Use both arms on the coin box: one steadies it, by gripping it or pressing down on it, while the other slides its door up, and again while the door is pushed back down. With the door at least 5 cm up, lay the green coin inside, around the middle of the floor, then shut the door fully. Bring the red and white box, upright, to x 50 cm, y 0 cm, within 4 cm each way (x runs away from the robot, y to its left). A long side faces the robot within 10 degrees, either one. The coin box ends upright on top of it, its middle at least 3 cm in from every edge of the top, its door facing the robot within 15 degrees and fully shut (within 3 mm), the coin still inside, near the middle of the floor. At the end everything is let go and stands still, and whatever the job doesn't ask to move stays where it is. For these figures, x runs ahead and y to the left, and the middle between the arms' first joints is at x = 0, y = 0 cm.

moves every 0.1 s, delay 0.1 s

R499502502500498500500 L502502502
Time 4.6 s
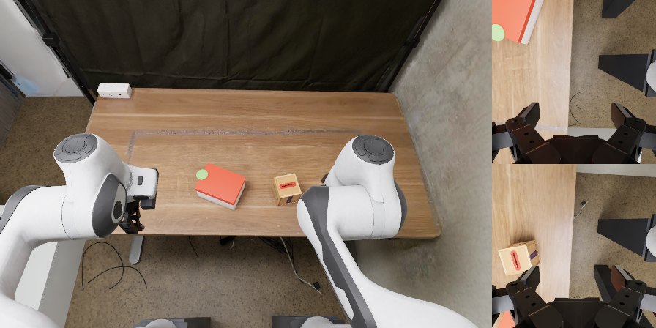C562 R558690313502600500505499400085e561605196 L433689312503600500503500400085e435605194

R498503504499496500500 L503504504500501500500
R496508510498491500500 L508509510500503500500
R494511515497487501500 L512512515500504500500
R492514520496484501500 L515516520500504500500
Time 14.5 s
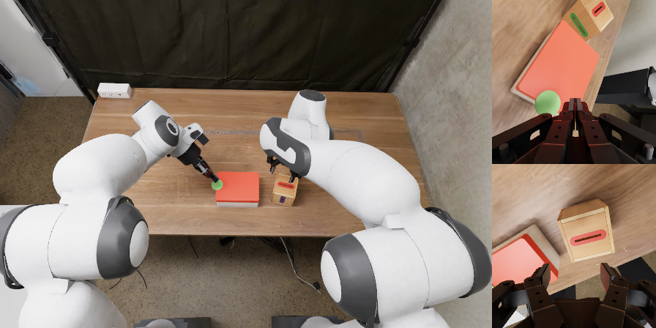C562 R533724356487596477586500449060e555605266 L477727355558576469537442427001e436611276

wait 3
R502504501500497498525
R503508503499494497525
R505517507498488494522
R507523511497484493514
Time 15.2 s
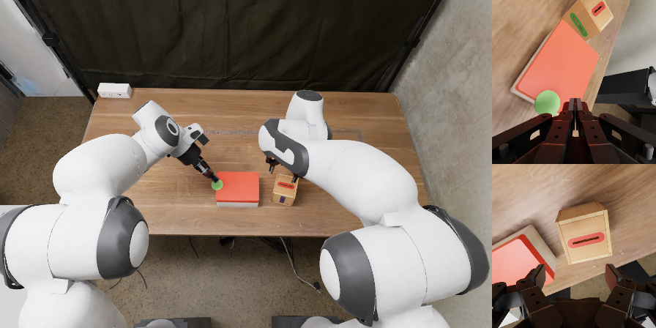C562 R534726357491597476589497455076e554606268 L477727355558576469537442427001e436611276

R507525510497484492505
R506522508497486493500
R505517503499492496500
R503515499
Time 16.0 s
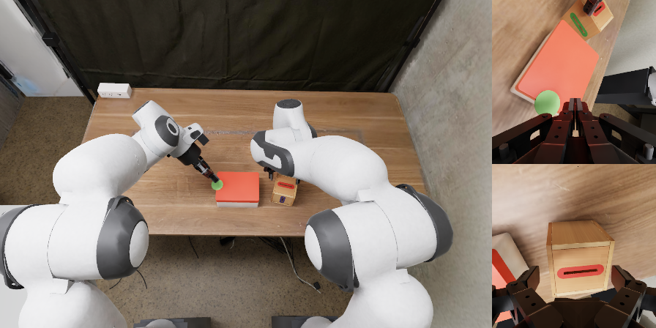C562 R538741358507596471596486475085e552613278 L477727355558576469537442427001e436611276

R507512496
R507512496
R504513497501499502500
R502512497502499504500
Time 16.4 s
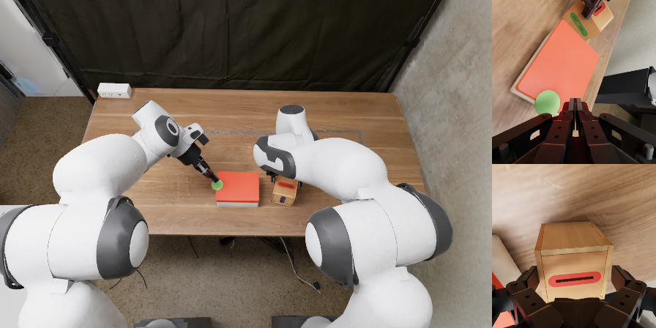C562 R541745357506596471596486475085e552613279 L477727355558576469537442427001e436611276

R501509498501500504500
R500507498501500504500
R498507500501500505500
R498509499502500506500
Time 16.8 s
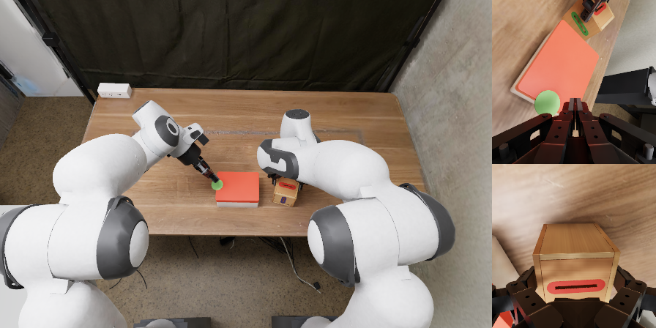C562 R541748356500596473597493475085e554613280 L477727355558576469537442427001e436611276

R500509499501500505500
R499507499501500504500
R498506499501500503500
R499505499
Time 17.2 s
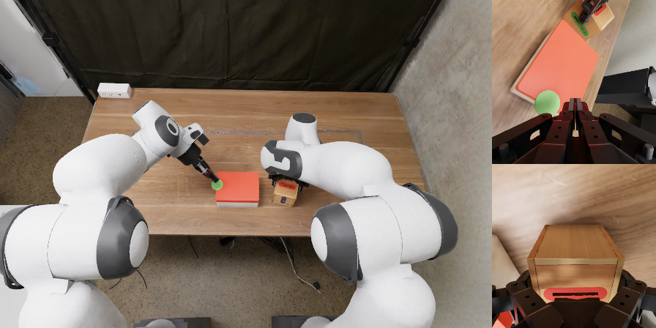C562 R541751355495596474597498475085e555614280 L477727355558576469537442427001e436611276

R500503500
R500501501501500501475
R499500501501499501475
R499501500500499501478
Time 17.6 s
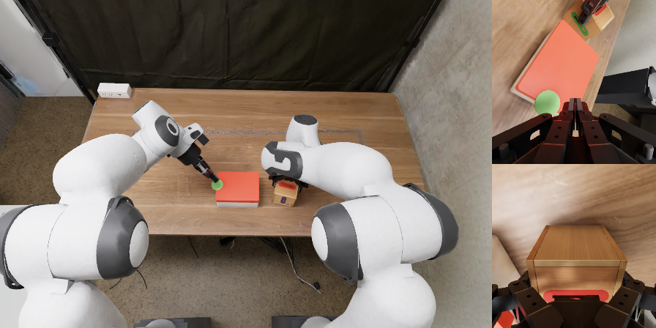C562 R541751355494597475597499475082e555614280 L477727355558576469537442427001e436611276

R500501499500500500479
R500501500500500500479
R500501500500500500479
R500498500 L500499500498499499499
R500496500 L500499500497497498499
R499487500500503500490 L500500501495494494499
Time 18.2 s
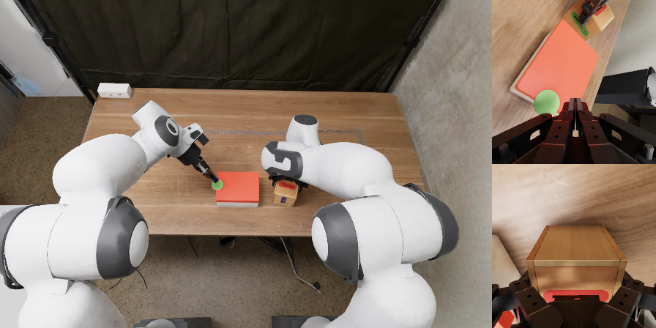C562 R541751355494597475597500475081e555613280 L477726355558575468537441429001e435611276

R499478500500506500490 L501501502493492492499
R497467500500510500490 L501501501490491490499
R497463499500513500490 L501499502489490490499
R495462499500516500490 L501498502490489489499
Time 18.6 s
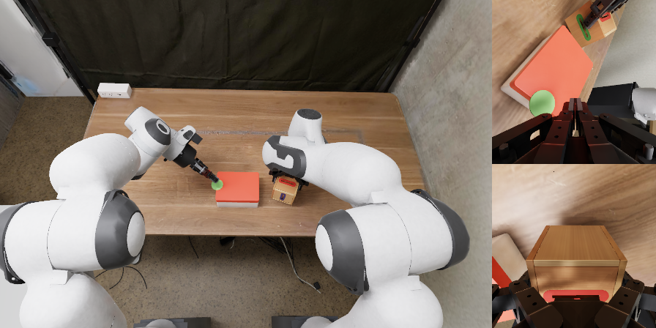C562 R540741356491597476593500462081e556609274 L477726355572562468538427443001e432614279

R495462499500518500490 L501499502490489490499
R496474499500512500490 L501500501493493493499
R492479499500512500490 L501500502493493493499
R487481500500517500490 L502498503491490491499
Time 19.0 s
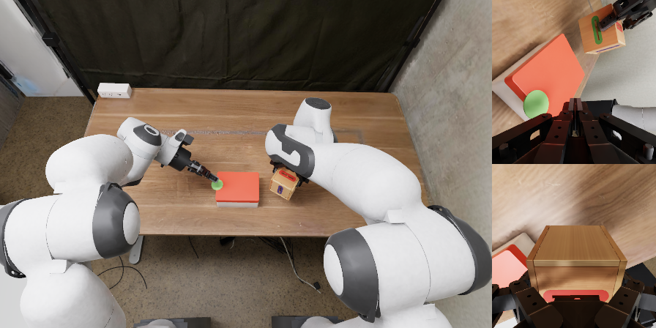C562 R538730355486597478584500445081e556605267 L477726355581551471535418455001e429616282

R480481500500520500490 L500499502489488488499
R477484499500520500490 L499501501490489489499
R474494499500519500490 L501499502490489489499
R473497501501519500490 L502498502489489489499
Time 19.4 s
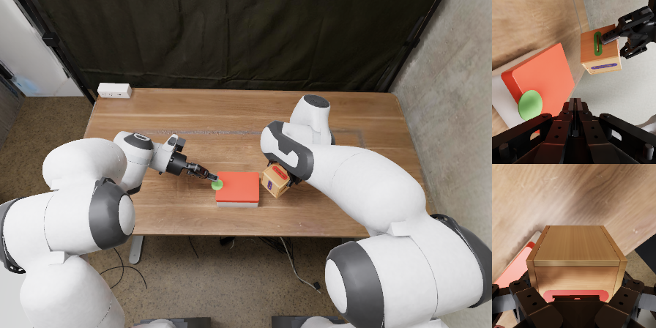C562 R530724355481597482565499424081e555604263 L477726355592534479528408473001e426619285

R473495500501520500490 L501499502489488489499
R473494499501520500490 L500501502490488489499
R473494500501520500490 L501499502491489490499
R473495501500520500490 L501499501491491491499
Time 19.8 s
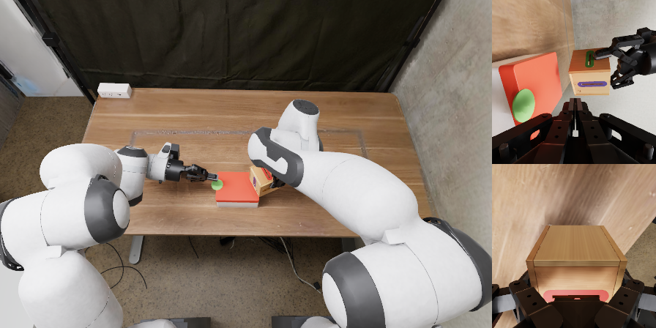C562 R517723355476597490536499407081e553603260 L477726356599515492515401494001e422622287

R476495501500518500490 L500499502494494495499
R480495501500515500490 L500499502498497497499
R484496500501512500490 L501499502499498498499
R491497500501506500490
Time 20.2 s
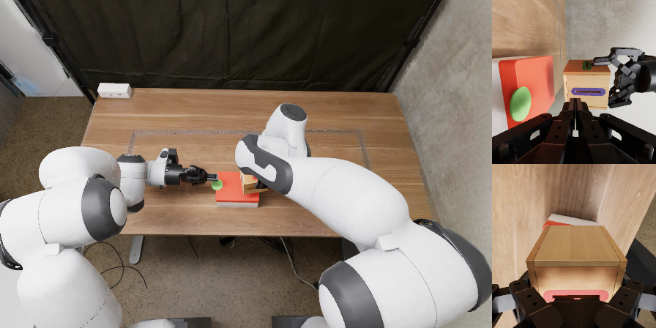C562 R509722356475597495516499401081e552602259 L477726356599510497510400499001e421623288

R493497500501505500490
R494496501500507500490
R491496501500507500490
R490497499500505500490
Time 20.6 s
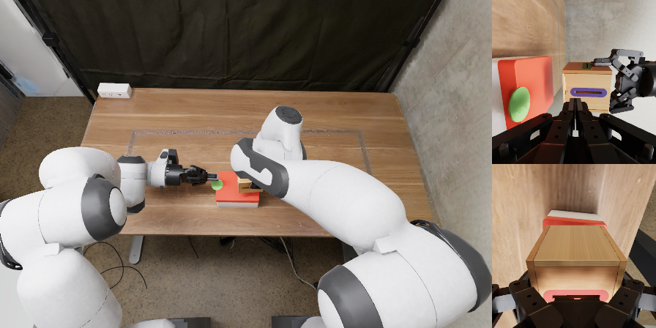C562 R506721356475597497507499400081e551602258 L478726356600509498509400500001e420623288

R493497500501505500490
R494497501501505500490
R494497501501505500490
R495497500500503500490
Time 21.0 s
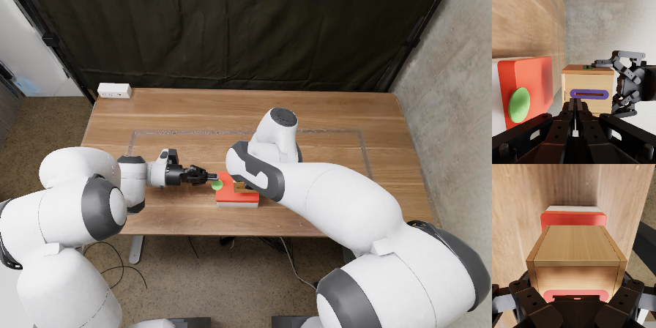C562 R503721355475597499500499400081e551602258 L478726356600509498509400500001e420623288

R499497500
R501498500
R501497501
R500497501
R500497501
R500498500
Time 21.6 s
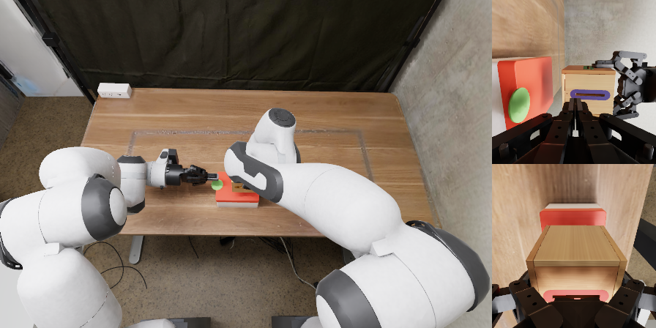C562 R502720356474597500498499400081e551602258 L478726356600509498509400500001e421623288

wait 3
L506500499
L512500499
L523500497
L530501496
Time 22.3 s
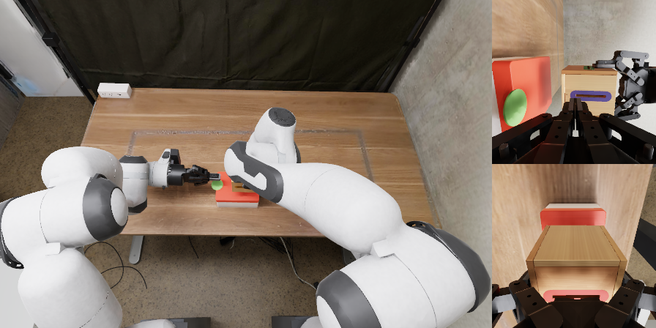C562 R502720356475597500498499400081e551602258 L482726356600508498508400500001e422623288

L527500496
L520500498
L510498500
L508496500
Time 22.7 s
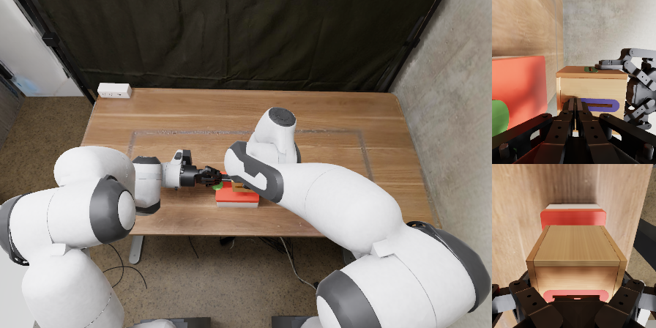C562 R502720356475597500498499400081e551602258 L490726355600508498508400500001e425622288

L506486499
R497500499 L505477499
R497500499 L505470499
R497500499 L505470499
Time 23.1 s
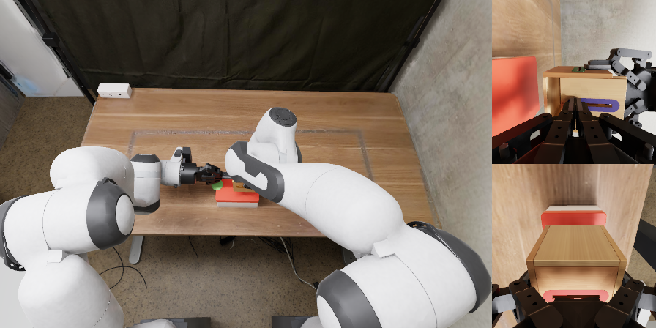C562 R503720356475597500498499400081e551602258 L490720356600509498509400500001e426619285

R497500499 L505474499
R496500499 L504476499
R496500499 L500485499
R496500499 L495493499
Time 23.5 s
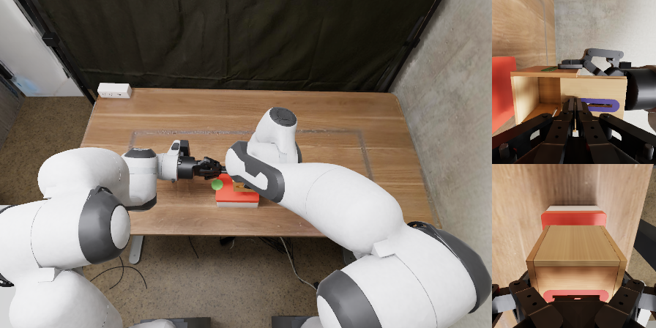C562 R503720356475597500498499400081e551602258 L490709356600509498509400500001e426614279

R497500499 L483506500500501500526
L473513501500501500526
R503500502 L469522502500501500524
R503500502 L472526502500500500514
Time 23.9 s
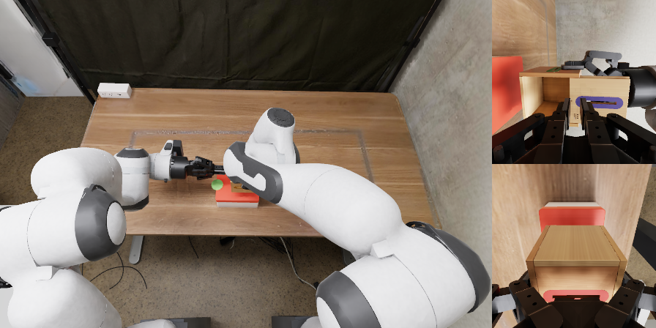C562 R501720355474597500498499400081e551602257 L483712356600509498509400500018e424615280

L478526502500501501505
L479526502
L478526502
L480525502
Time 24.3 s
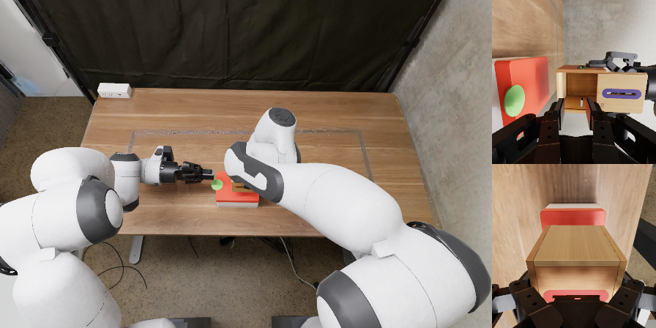C562 R502720356474597500498499400081e551602258 L472725357600509498509400500027e419622287

L488515501
L494512500
L497513499
L496518500
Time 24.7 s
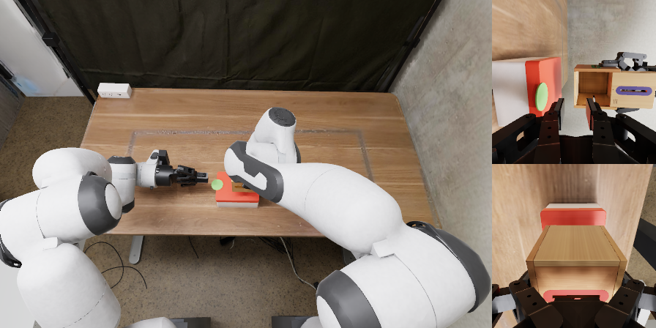C562 R502720356474597500498499400081e551602258 L468730357600509497509400500027e416627290

L496515500
L497509500
L498505500
L498507500
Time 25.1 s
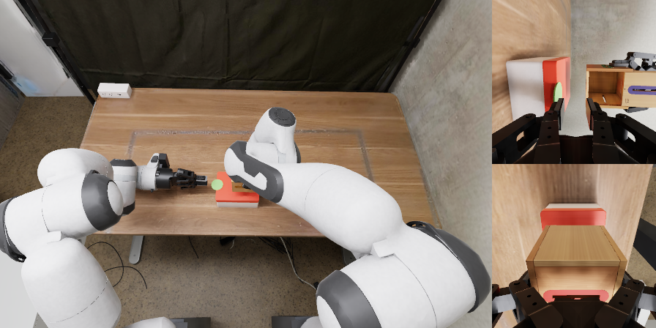C562 R502720356475597500498499400081e551602258 L467735357600509497509400500027e415631293

L499508500
L499508499
L499507499
L498505500
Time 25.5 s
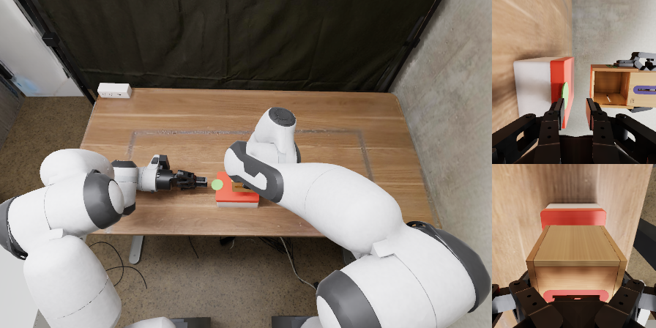C562 R502720356475597500498499400081e551602258 L466738357600509497509400500027e415632294

L499503500
hold
hold
hold
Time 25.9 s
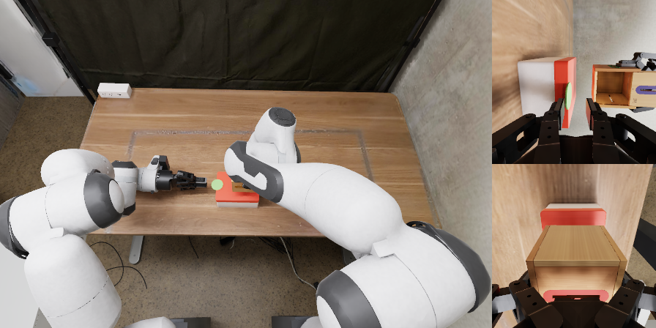C562 R502720356475597500498499400081e551602258 L466739357600509497509400500027e414633295

L502501499
L504503499
L509505499
L512507499
L512505500
L510503501
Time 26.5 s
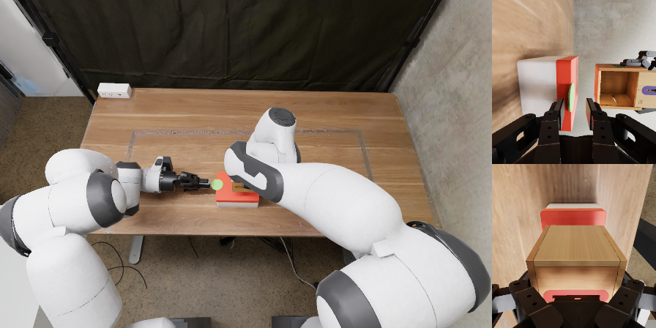C562 R502720356475597500498499400081e551602258 L469741357600509497509400500027e415634295

L506500501
L505501500
L502501500500499500489
L501500500500499500489
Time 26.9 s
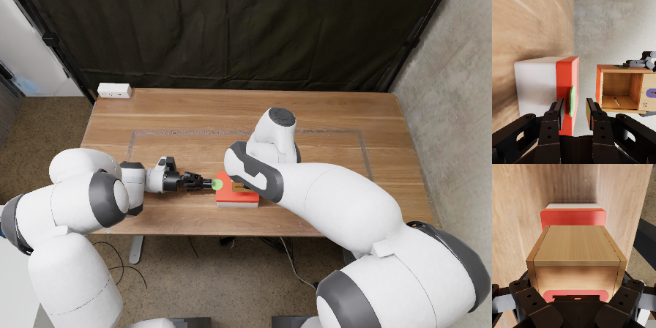C562 R502720356475597500498499400081e551602258 L472741357600509497509400500026e416634296

L500499500500499500475
L500499500500500500484
L500499500500500500486
hold
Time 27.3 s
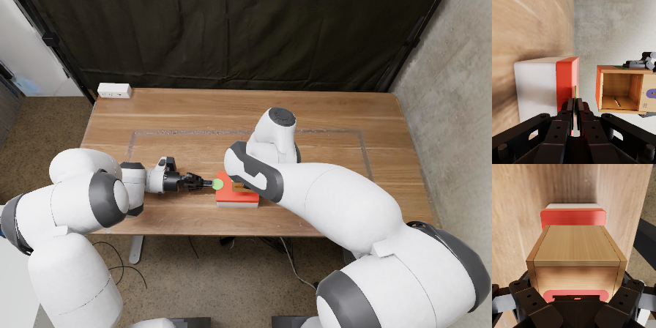C562 R502720356475597500498499400081e551602258 L472741357600509497509400500003e416634296

L501497500
L502494499
L506483498
L510474498
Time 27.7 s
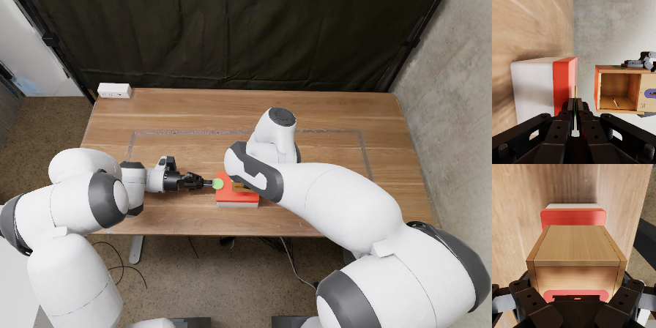C562 R502720356475597500498499400081e551602258 L473739357600509497509400500003e417631294

L514464497
L515462496
L512472497
L508483498
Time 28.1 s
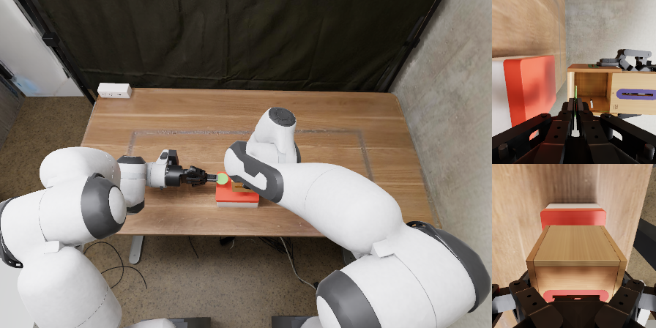C562 R502720356475597500498499400081e551602258 L478726356600509497509400500003e420624288

L503495500
hold
hold
hold
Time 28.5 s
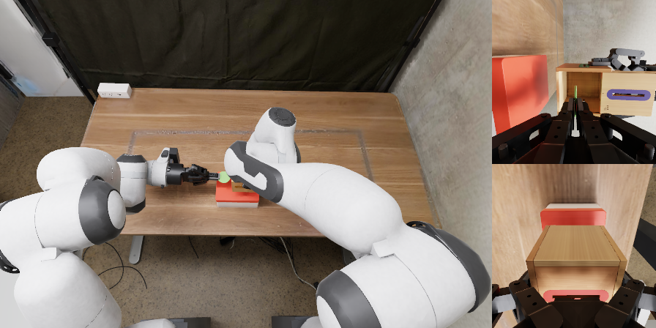C562 R502720356475597500498499400081e551602258 L479723356600509497509400500003e422621286

L504500500
L508500500
L519501499
L526501499
L530501499
L528501500
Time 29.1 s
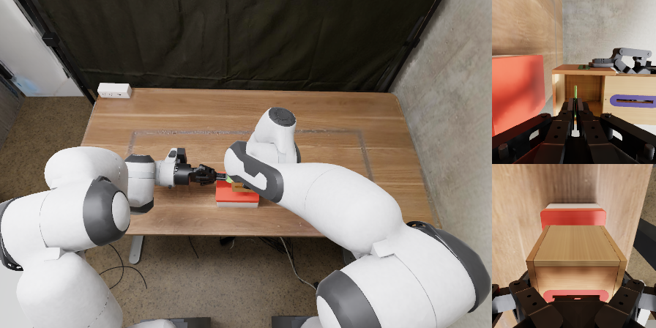C562 R502720356475597500498499400081e551602258 L487723355600509497509400500003e424621286

L522501500
L518502499
L511502499
L506501500
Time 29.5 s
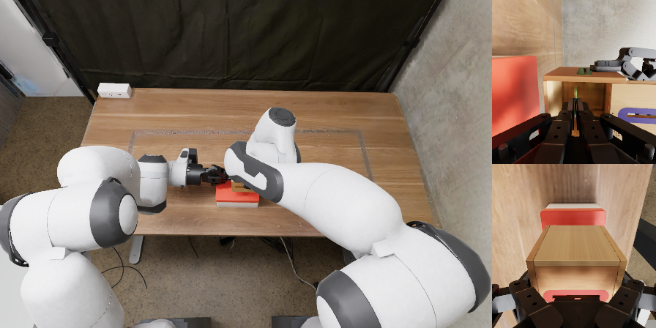C562 R502720356475597500498499400081e551602258 L496724355600509497509400500003e427620287

hold
hold
L500500500500500500514
L500499500500500500509
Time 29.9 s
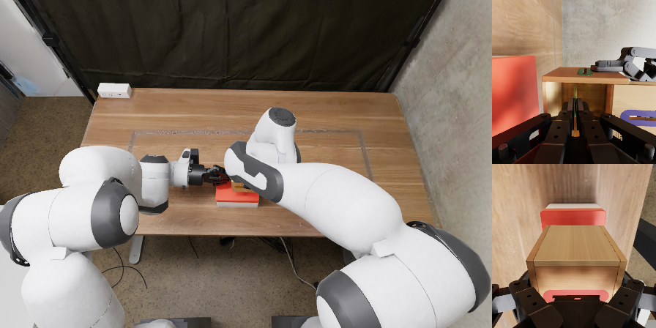C562 R502720356475597500498499400081e551602258 L497724355600509497509400500003e427620287

L500498500500500500507
L500497500
L498497500
L495499500
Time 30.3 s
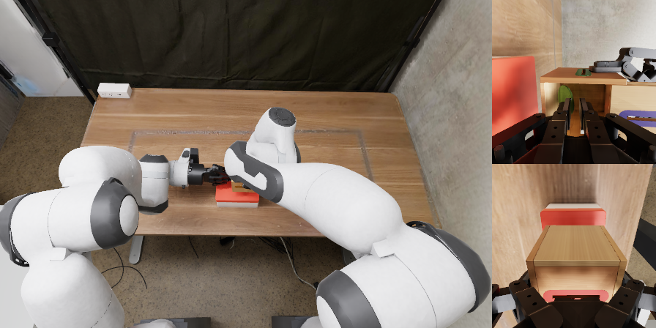C562 R502720356475597500498499400081e551602258 L497723355600509497509400500011e427620286

L487499500
L479498499
L475491499
L475484500
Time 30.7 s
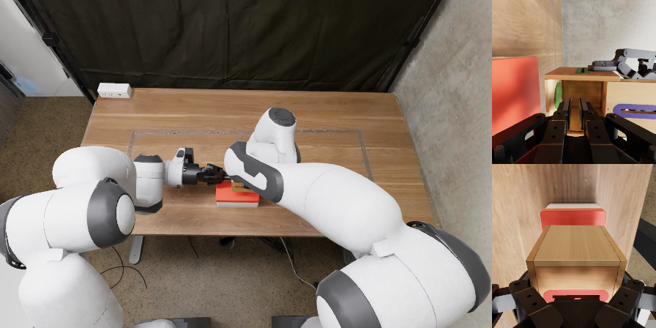C562 R502720356475597500498499400081e551602258 L489722356600509498509400500011e425619285

L483473500
L488467499
L494473497
L496483497
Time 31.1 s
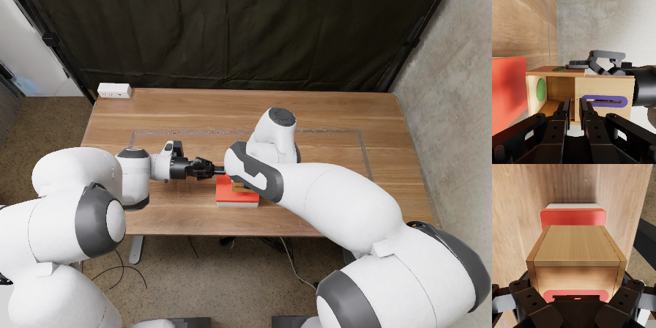C562 R502720356475597500498499400081e551602258 L484711356600509498509400500011e424615280

L498495498
hold
hold
hold
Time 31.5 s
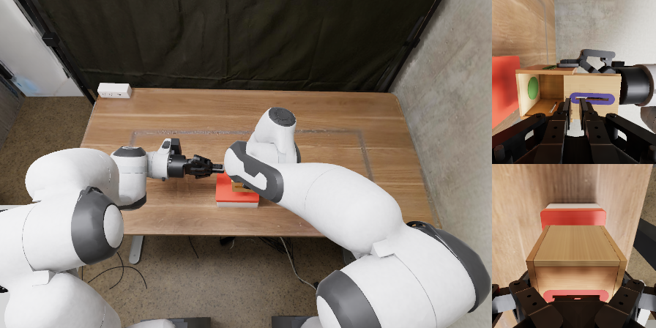C562 R502720356475597500498499400081e551602258 L484709356600509497509400500011e425613278

L505500499
L510500499
L517500499
L520501500
L516502499
L510504500
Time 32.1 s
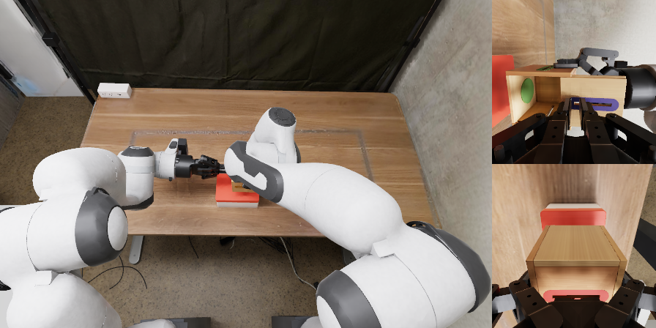C562 R502720356475597500498499400081e551602258 L490709355600509497509400500011e426613278

R497500499 L506514499
R497500499 L505524499
R497500499 L506532499
R497499500 L506531500
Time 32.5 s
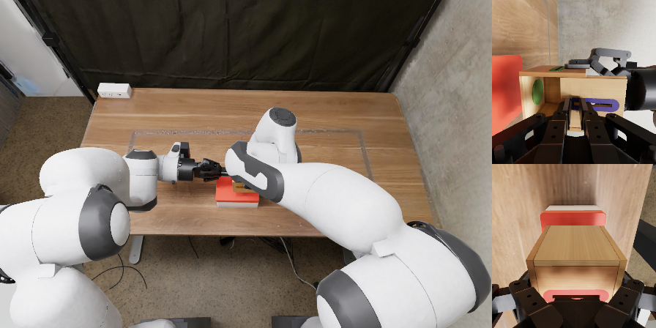C562 R503721355475597500498499400081e551602258 L490717355600509498509400501011e426616282

R497499501 L505527500
R497499500 L505524500
R496499500 L499514500
R497499500 L494506500
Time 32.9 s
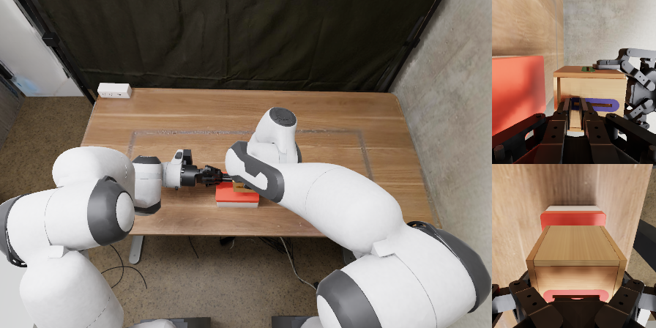C562 R503721356475597500498499400081e551602258 L490726355600509498509400501011e424622287

R497499500 L487500501
L485499501
R503501500 L485498500
R503501500 L489499500
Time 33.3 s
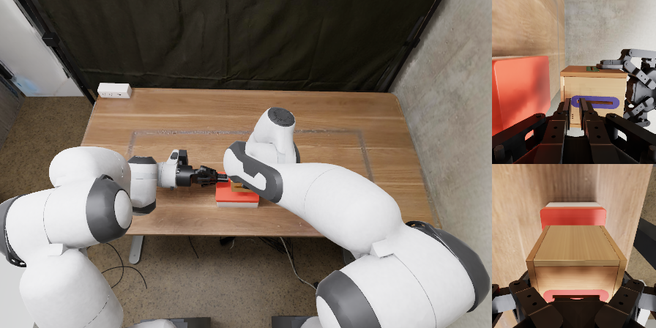C562 R502720356474597500498499400081e551602258 L485726356600509498509400500011e423622288

L493499500
L495499500
L495499500
L493499499
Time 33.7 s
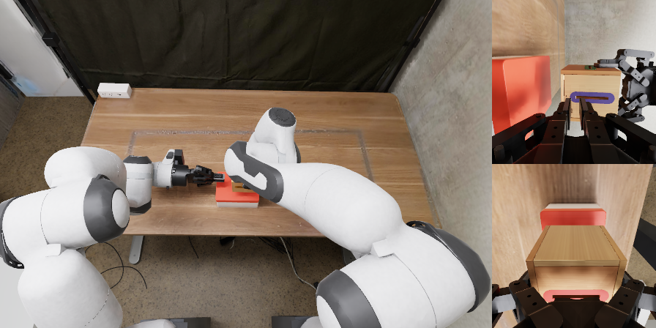C562 R502720356475597500498499400081e551602258 L482726356600509497509400500011e422622288

L492499500
L493499500
L497499500
hold
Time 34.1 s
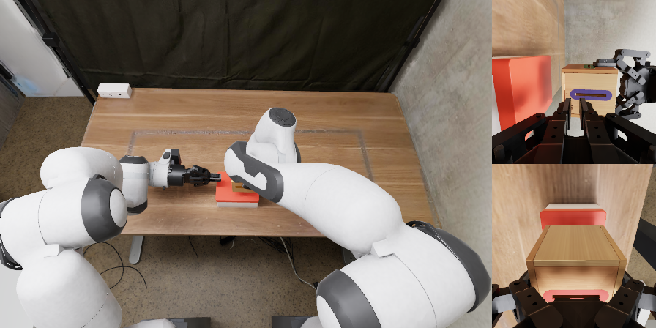C562 R502720356475597500498499400081e551602258 L480725356600509497509400500011e421622287

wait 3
R499500500500497500490 L496499500
R499500500500495500490 L491498500
R499501500500489500490 L477494501
R499502501500484500490 L466492501
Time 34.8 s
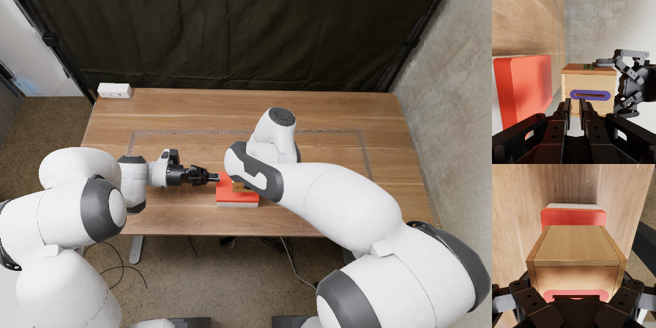C562 R502720355475597499505500400081e551602258 L477725356600509497509400500011e420622287

R499502502499490500490 L475494500
R498501502499492500490 L478494500500500500540
R498501500500488500490 L477493500500500500540
R498501500500487501490 L468491501500500500540
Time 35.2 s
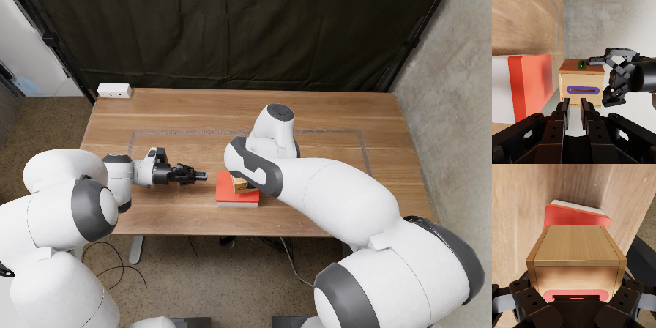C562 R502721355475597494522500402081e550603260 L467722356600509498509400500019e417622286

R498502502500488500490 L463489500500500499540
R498502501499487500490 L468491501500501500540
R496502501499488500490 L472491502500501500540
R496503502499486500490 L469490502500500500533
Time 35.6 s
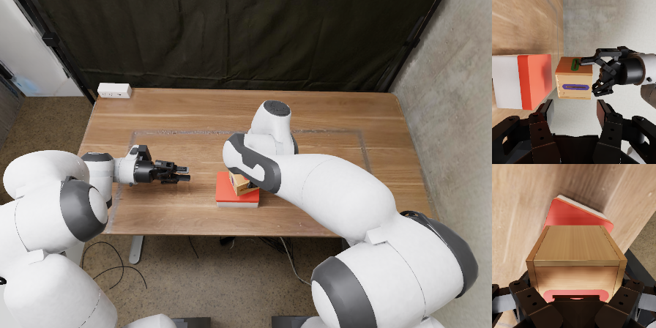C562 R501722355477597490540500408081e550604263 L453718356600509498509400500056e413621284

R497504502500483500490 L469491500500500499524
R496503501499489500490 L479495500500500500515
R497503501500488500490 L488497501500501500505
R498503501500483500490 L493498501
